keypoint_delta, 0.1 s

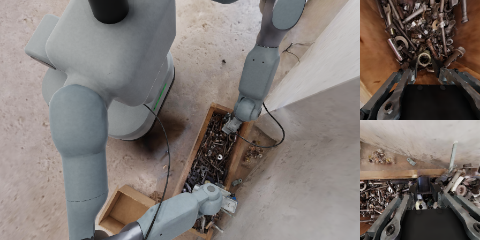R 193 925 -211, 32 94 -13, -36 -1 -93, 34. L 265 1001 129, -2 100 -8, -80 4 60, 34. Camera 1121, 0 99 15, 100 0 0

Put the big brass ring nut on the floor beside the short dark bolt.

R500493500494501486505501514 L500494500512499491488500509
